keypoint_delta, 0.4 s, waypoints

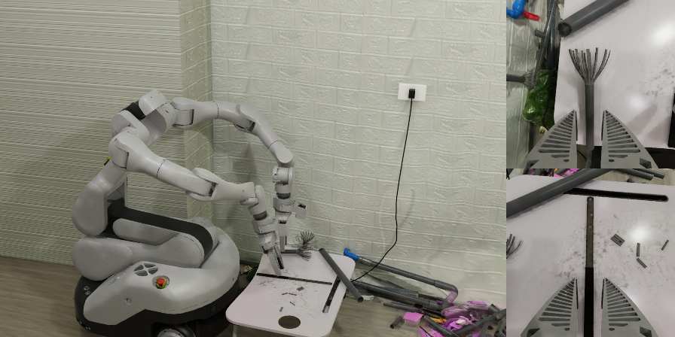R 107 1421 2353, 31 95 -8, -24 -1 -97, 44. L 130 1411 2533, 1 100 5, -20 5 -98, 45. Camera 1462, 0 38 92, 100 0 0

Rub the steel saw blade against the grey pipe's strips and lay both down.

R504436499504499512498500489 L502437500498499489503499510
